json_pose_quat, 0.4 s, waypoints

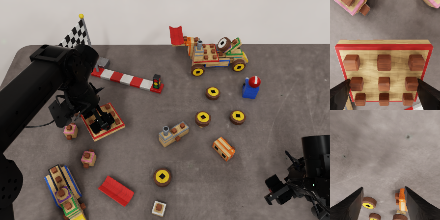R 238 -308 107, 42 -1 -91, -43 88 -21, 49. L 429 158 113, 10 -16 -98, 86 51 0, 77. Camera 19 -5 714, 58 -3 -81, -4 -100 0
{"right": {"position": [0.238, -0.308, 0.107], "rotation": [0.209, -0.239, 0.947, -0.057], "gripper": 0.049}, "left": {"position": [0.429, 0.158, 0.113], "rotation": [0.085, 0.494, 0.864, -0.047], "gripper": 0.077}}

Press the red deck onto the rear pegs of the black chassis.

{"right": {"rotation": [0.209, -0.239, 0.946, -0.058], "gripper": 0.050}, "left": {"position": [0.371, 0.170, 0.096], "rotation": [0.081, 0.761, 0.637, -0.093], "gripper": 0.064}}
